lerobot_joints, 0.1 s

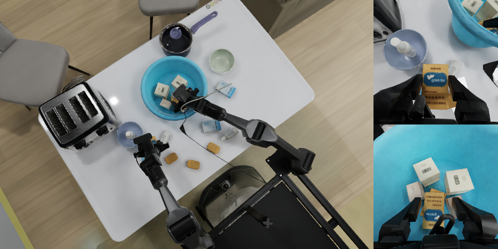R joints 28 149 -144 -11 51 27, 585 -30 75, 58 13 -81, 14 -99 -6, 66. L joints -6 119 -91 -10 45 15, 477 210 103, 41 -16 -90, -35 -94 1, 50. Camera 299 137 1258, 13 -10 -99, -61 -80 0
{"right_j1.pos": 27.8, "right_j2.pos": 149.0, "right_j3.pos": -144.3, "right_j4.pos": -10.6, "right_j5.pos": 50.6, "right_j6.pos": 26.7, "right_grip.pos": 75, "left_j1.pos": -6.4, "left_j2.pos": 119.3, "left_j3.pos": -90.9, "left_j4.pos": -9.6, "left_j5.pos": 44.7, "left_j6.pos": 15.0, "left_grip.pos": 57}

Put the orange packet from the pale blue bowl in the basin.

{"right_j1.pos": 27.8, "right_j2.pos": 148.9, "right_j3.pos": -144.3, "right_j4.pos": -10.6, "right_j5.pos": 50.5, "right_j6.pos": 26.7, "right_grip.pos": 75, "left_j1.pos": -6.6, "left_j2.pos": 119.2, "left_j3.pos": -91.1, "left_j4.pos": -9.7, "left_j5.pos": 44.7, "left_j6.pos": 14.5, "left_grip.pos": 52}
